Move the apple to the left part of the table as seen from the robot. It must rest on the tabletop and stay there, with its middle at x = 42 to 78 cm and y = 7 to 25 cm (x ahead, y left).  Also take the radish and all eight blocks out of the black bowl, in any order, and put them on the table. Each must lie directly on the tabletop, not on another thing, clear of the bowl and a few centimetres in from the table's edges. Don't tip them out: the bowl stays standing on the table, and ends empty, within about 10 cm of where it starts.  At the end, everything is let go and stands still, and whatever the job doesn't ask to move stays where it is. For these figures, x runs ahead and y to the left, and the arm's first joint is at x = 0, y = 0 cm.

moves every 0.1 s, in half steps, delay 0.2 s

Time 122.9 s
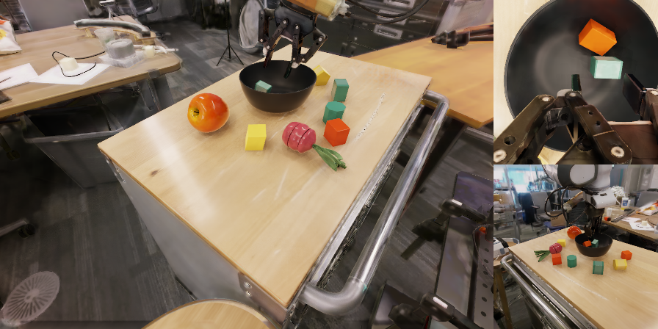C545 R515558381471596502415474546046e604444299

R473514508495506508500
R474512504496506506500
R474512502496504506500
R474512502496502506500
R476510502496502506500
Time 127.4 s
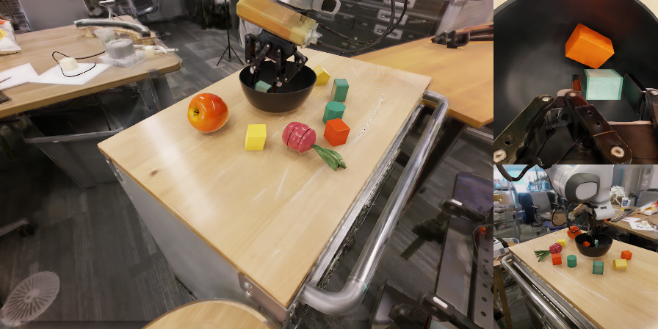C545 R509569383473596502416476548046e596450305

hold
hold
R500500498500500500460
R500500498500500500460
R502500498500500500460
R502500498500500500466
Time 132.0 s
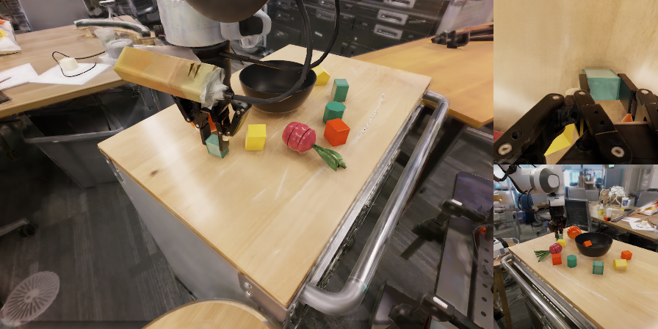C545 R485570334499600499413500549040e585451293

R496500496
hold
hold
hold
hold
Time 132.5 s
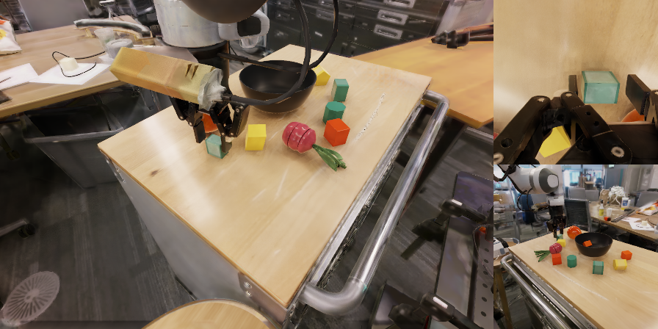C545 R485570333499600500413500548052e585451293

hold
hold
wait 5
R500484498
R500468500
R503440508
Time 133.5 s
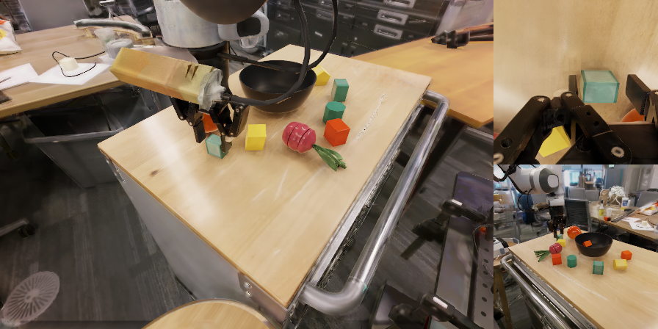C545 R485570334499600500412499548052e585451292

R509418513
R516406529496504502500
R523404542494508506500
R532420558489512511500
R541438571485514513500
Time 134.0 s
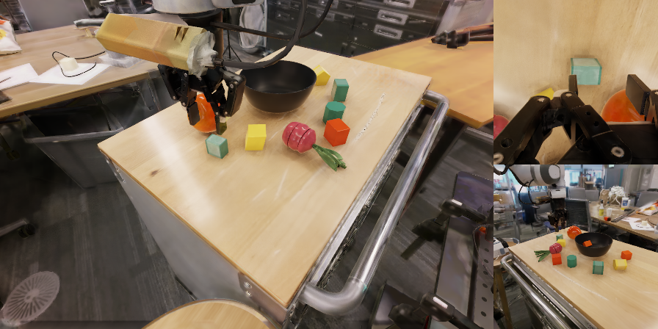C545 R483560337498600499413499549052e587450292

R549458579483516515500
R551470582481518517500
R551482580481520519500
R551488576479520519500
R553496572479520521500
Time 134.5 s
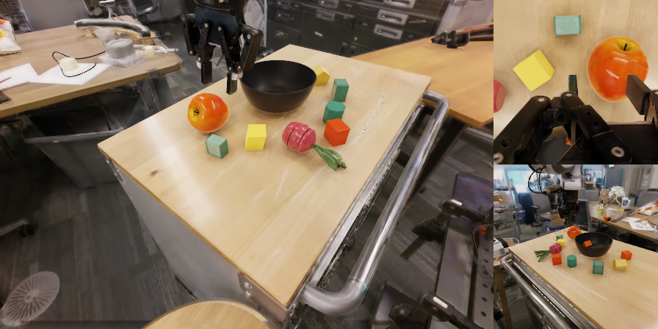C545 R489550354486598489419495559052e593448296

R555502570479520521500
R560514568477520518500
R562522564477520518500
R564534558477518516500
R565542550477516514500
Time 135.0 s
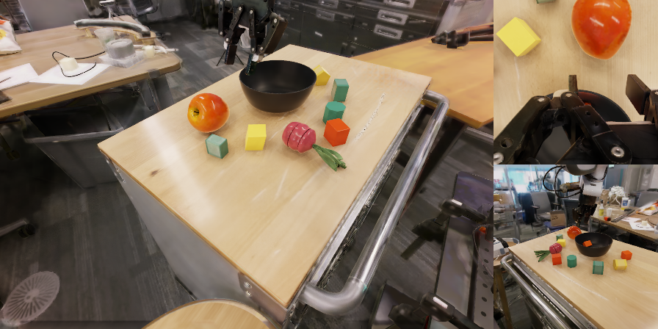C545 R498550369470593479429493570052e597448303

R550534529481512509500
R543538515485510507500
R534538502488508505500
R532540496488508505500
R530534496490506503500
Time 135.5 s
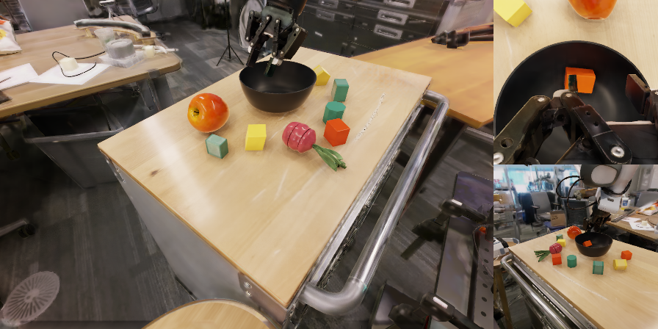C545 R507557377461588472435495576052e599450309

R522532493492504501500
R517528489494504502500
R511526487494504502500
R509524487
R509522489
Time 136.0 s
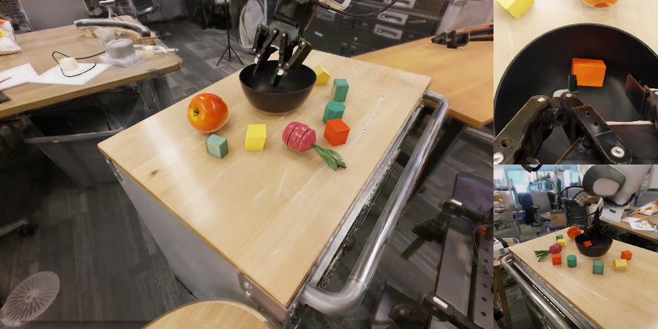C545 R509563377458585469437497577052e599452311

R507522490
R505522490
R505520490
R505516492
R506512494
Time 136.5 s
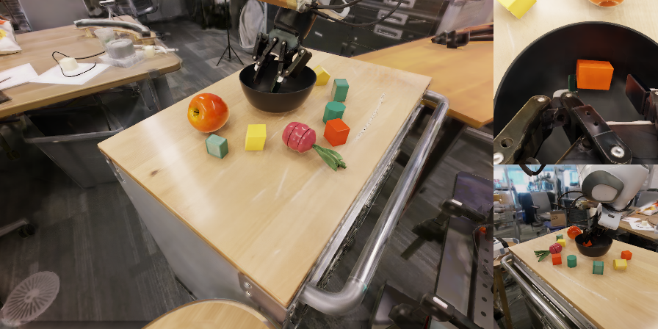C545 R509566376458585468437498577052e598453312

R508508495
R508506497
R508506497
R508504495
R508500497
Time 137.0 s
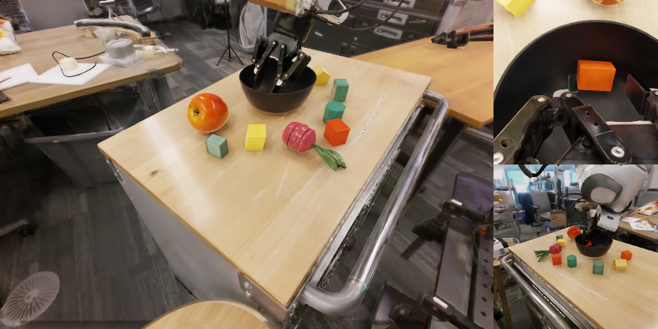C545 R509567376458585468437498578052e598453312

R506496496
R504494496
R502492496
R502492496
R502494498
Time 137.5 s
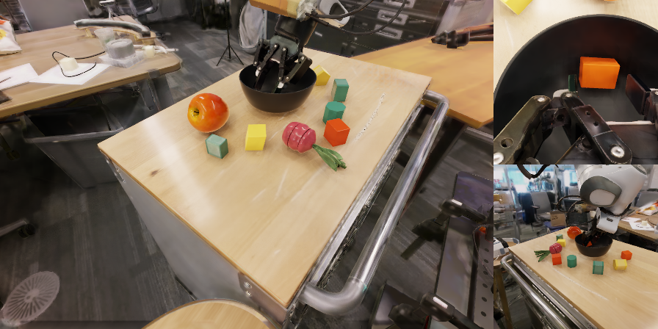C545 R509568375457585468438498578052e598453312

hold
hold
hold
hold
hold
